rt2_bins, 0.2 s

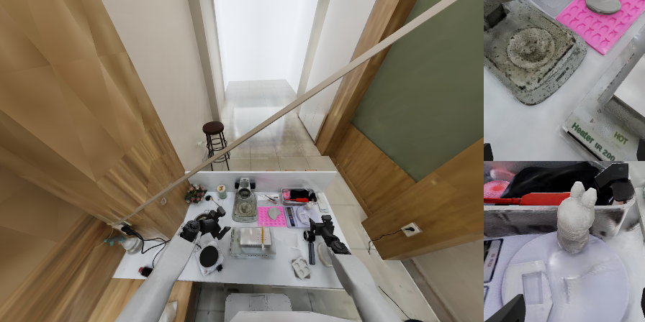R 509 -372 102, 90 0 -44, 1 -100 2, 73. L 451 187 231, 44 -54 -71, -78 -63 0, 89. Base. Camera 160 58 978, 71 3 -70, 0 -100 -4

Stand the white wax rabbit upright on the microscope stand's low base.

0 150 127 128 129 124 123 48 128 128 128 128 128 128 1 128 128 128
